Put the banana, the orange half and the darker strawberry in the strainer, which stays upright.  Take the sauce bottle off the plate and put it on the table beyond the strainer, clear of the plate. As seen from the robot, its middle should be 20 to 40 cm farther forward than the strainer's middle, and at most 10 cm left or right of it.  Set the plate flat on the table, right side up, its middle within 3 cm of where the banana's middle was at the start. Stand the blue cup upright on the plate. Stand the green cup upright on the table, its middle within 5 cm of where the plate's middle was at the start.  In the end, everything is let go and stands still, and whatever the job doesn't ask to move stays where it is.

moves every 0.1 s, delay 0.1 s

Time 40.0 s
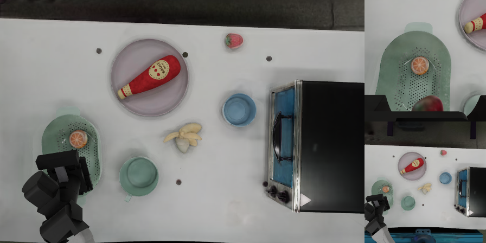C588 R429724220485587548598509516041

R480548517498501495490
R484552515498501495490
R484553516499501496490
R486552514500501497490
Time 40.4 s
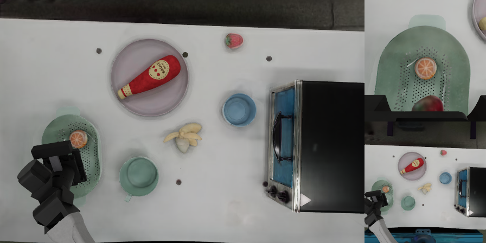C588 R424736222488589543599505516041

R488547513501501497490
R489541512502501498490
R492531510502502498490
R494529508502502498490
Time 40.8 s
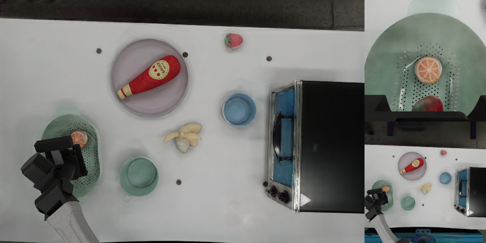C588 R422745224489590542599504517041

R496529507501502498490
R497530506501501498490
R498532505500501497490
R499534504500501496490
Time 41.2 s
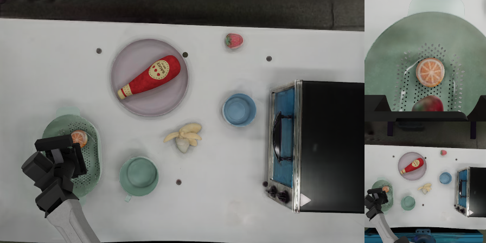C588 R421747225488590543599505516041

R500535502499501496490
R501535502499501496490
R501533502499501496490
R501530501500501496490
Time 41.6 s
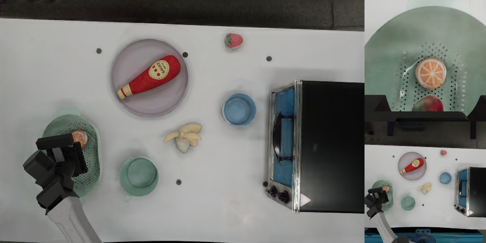C588 R421750225489590542599504516041

R501529501500501496490
R502527501500501496490
R502527500500501496490
R503527500499501496490
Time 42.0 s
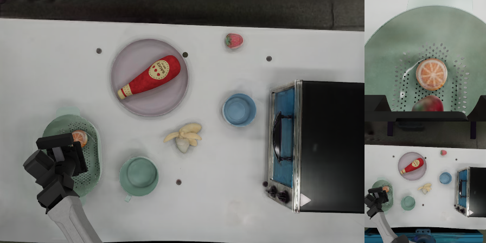C588 R421750225489590542599505516041

R503527500499501496490
R504525498499501496490
R504518497499501497490
R502507499
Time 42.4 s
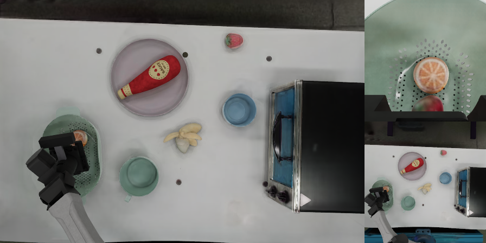C588 R422758224493591541599501516041

R498498502
R498495503
R498496502
R499496501
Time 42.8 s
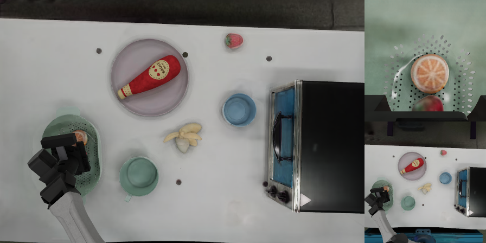C588 R422758225493591542599501515041

R499496501
R499496501
R499496501
R499496500
R499496500
R499497501
R499497500
R499497500
R500497500
R500497501
R499497500
R500497500
R500497501
R500497501500500500516
R499497501500500500516
R500498500500500500515
R501500498
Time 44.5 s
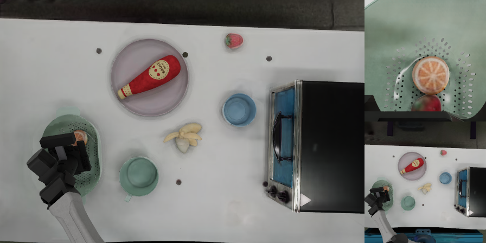C588 R421757226492590543599502515057

R502502497
R502502497
R502502497
R502502498
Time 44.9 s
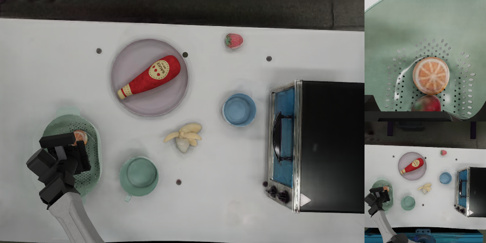C588 R421757225492590542599501515055

R504491496498500499500
R506481494498499498500
R505468495
R501454499502499501500
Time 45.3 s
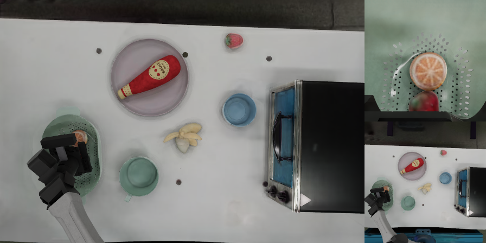C588 R423756223496592539599498515055

R499441502504497503500
R500434503505496504500
R507434504505492503487
R515438505504489502487
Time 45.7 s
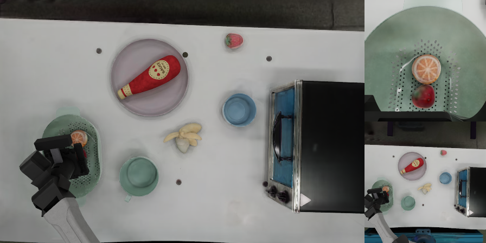C588 R423742224493591542599500516047

R526449505502486499495
R534458508501485498506
R541467510500485496500
R543471510500484496500
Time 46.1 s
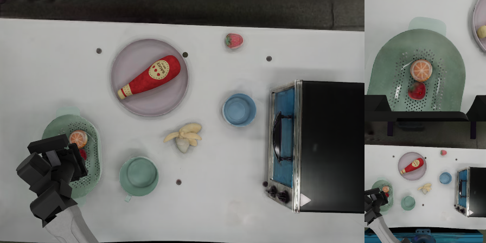C588 R431730226490590542596498527041

R543475509500482495500
R542478507499481495500
R544482505498481494500
R545487504497481493500
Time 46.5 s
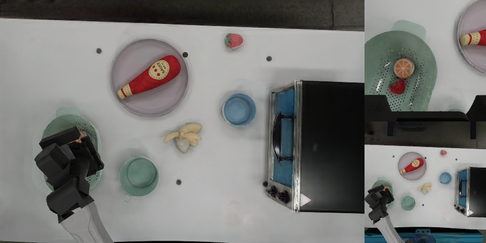C588 R444725230490591539592494539041

R546489504497481493500
R546490504497481493500
R546491504497481493500
R546492504497481493500
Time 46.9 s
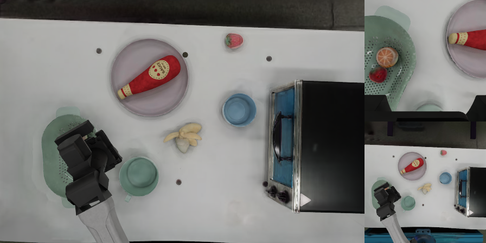C588 R457723232491593534585489551041

R546493504497481493500
R546493505497481493500
R545493505497481493500
R545493505498481493500
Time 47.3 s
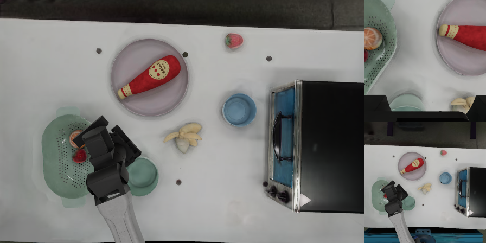C588 R472724234494596529576486563041

R544493507498480494500
R544494508498480494500
R544495509498481494500
R543496510498481494500
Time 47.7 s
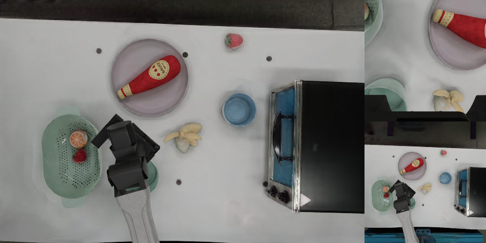C588 R486724236497597524565484574041

R542498512498481494500
R542502512497481494500
R542509512495481493500
R543516512494482493500
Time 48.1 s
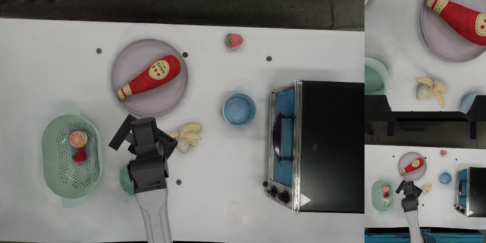C588 R499721238500597524553480582041

R530519510494485495500
R527522509493487495500
R524520509494489496500
R523519510495490496500
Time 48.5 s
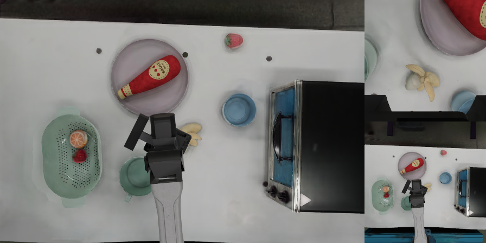C588 R507724240502598519543482588041

R520517507496493497500
R517518506496494498500
R513519506496495498500
R511521506496495499500
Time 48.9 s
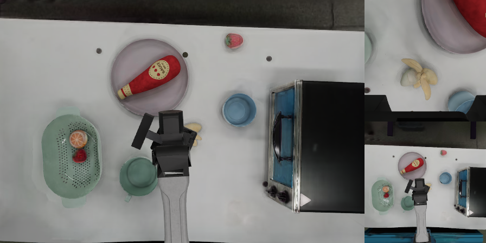C588 R511726241502599517539484591041

R511522506496496499500
R512520505496497499500
R512520506497497499500
R511520506497497499500
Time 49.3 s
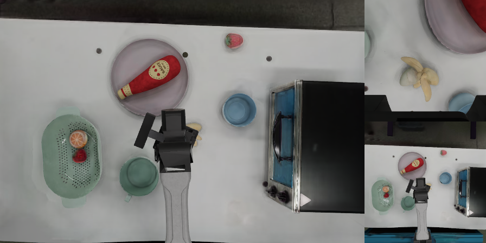C588 R513730241503599514537486592041

R510518506497497499500
R509516506498498499500
R508514506
R507512506
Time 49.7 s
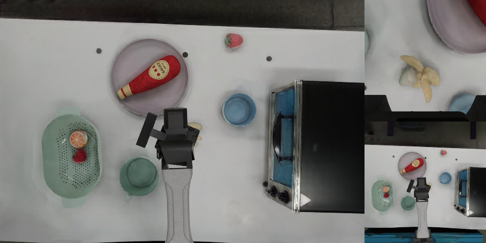C588 R513731241503599512537488592041

R507511506
R507511506
R507510505
R505506505
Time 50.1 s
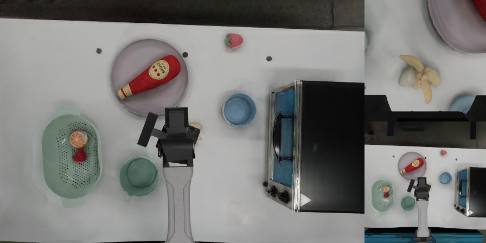C588 R515734241503599510536490593041

R502501505
R500499504
R499499503
R499499502
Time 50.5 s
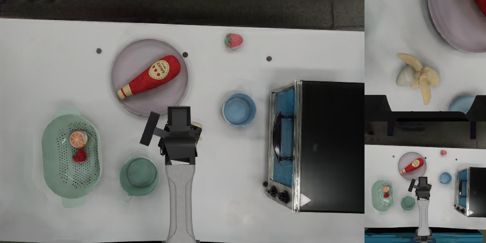C588 R515734242503599511535489593041

hold
hold
hold
R500507504501500500500
R501515508503500499500
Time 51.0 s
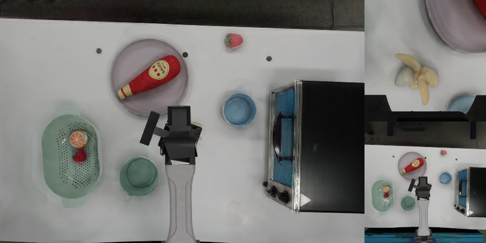C588 R515734243503599512535488593041

R501525508
R502534503499500499500
R502528499
R502525498
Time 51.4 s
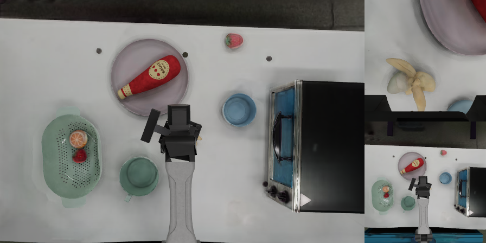C588 R516740246504599515535485592041

R502524496
R502525494497499500500
R502519495497500500500
R502517496
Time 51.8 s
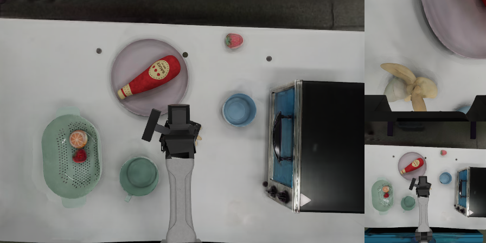C588 R516745246504599515535485592041

R502518495497500500500
R502520494496500500500
R502522492495500500500
R502522490495500500500
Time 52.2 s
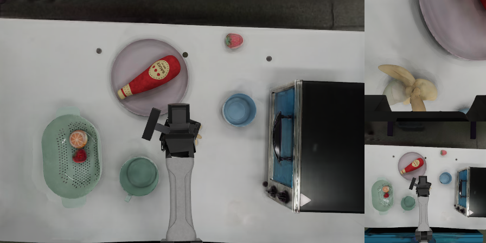C588 R516747247504599516535484592041

R503520489495500500500
R503516490495500500500
R502513492496500500500
R502512492496500500500
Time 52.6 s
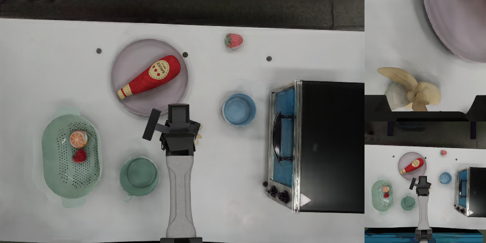C588 R516749246504599514534485593041

R503511492496501500500
R503510492496501500500
R503510492496501500500
R502508492497501500500
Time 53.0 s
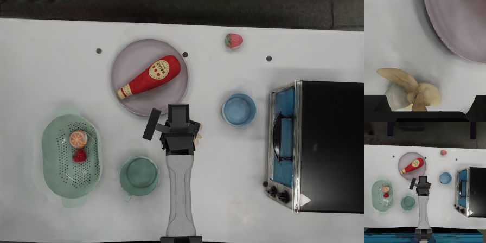C588 R516751246504599514534486593041

R502506493
R501503495
hold
hold
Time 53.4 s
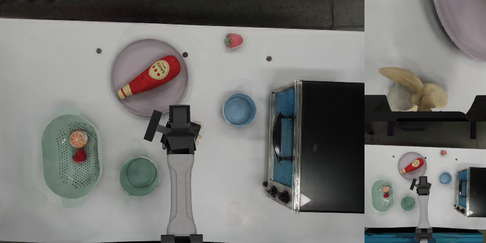C588 R517753244504599511535488593041

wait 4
R500498501
R500498501
R500498501
R500498501
R500498501
R500498501
R500498501
R500498500
R500498500
R500498501
R500498500500500501460
R500498500500500501460
R500498500500500500474
R500498500500500500486
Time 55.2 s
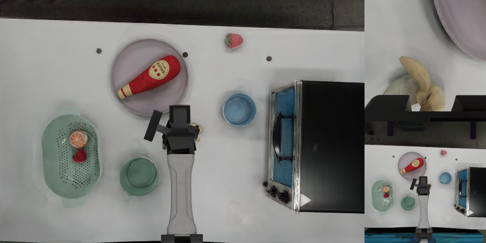C588 R517753244504599511535488593015

R499498500500499500486
R499498500500499501487
R499488495498500501490
R499479490496500501490
R499464490496500501490
R499451493
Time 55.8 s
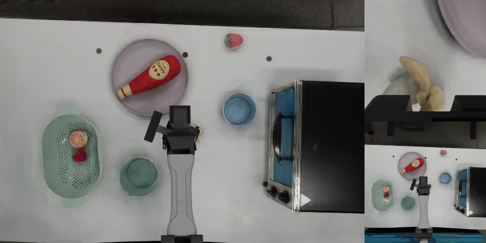C588 R517750242504600508535491593014

R499449501501500500490
R499454504503500500490
R499472500
R499490495
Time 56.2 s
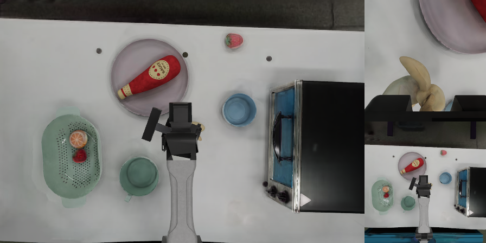C588 R517735247504599515535484592014

R499501491495499500490
R499502493496499500490
R499502496
R499501497
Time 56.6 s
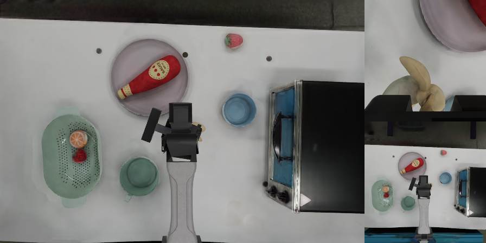C588 R517734245504599513535487593014

R499501498
hold
R499502501
R499503501
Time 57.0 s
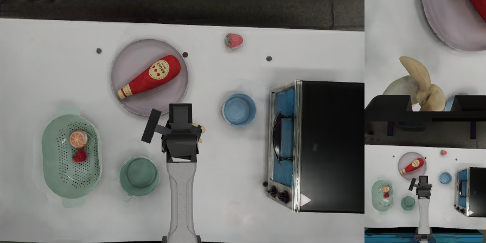C588 R517734244504599512535487593014

R499504501
R499503501
R499504501
R499504500
R499503500
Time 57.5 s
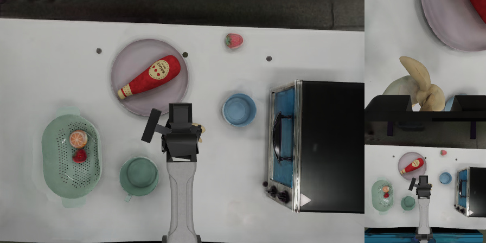C588 R517734244504599512535488593014

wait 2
R487497501502504503490
R475492502505509506490
R464486502508511508490
R454480503510512509490
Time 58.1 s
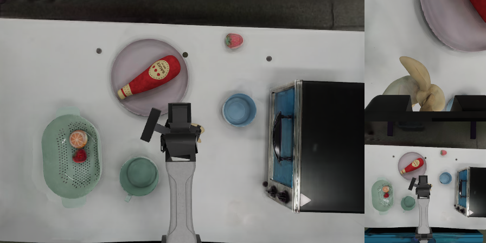C588 R514734244504599512539488591014

R449474504512513510490
R449468503513514511490
R451466502514515511490
R453465502514515511490
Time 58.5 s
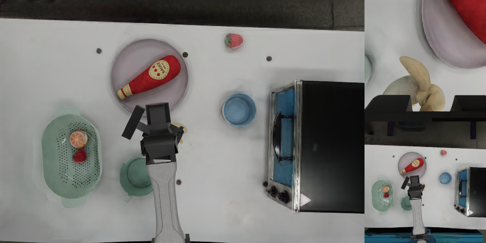C588 R499733244499599516547486587014

R454468500513515511490
R453471500511515511490
R453472497511515512490
R452469496511515512490
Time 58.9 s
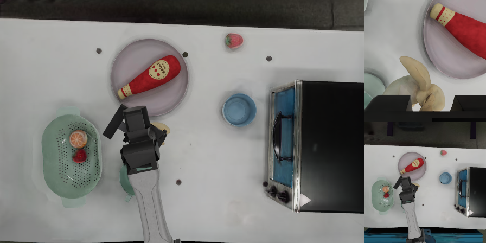C588 R486731244495597522557484580014

R452465496512515512490
R453462495512515512490
R454461493511515512490
R456460492511516512490
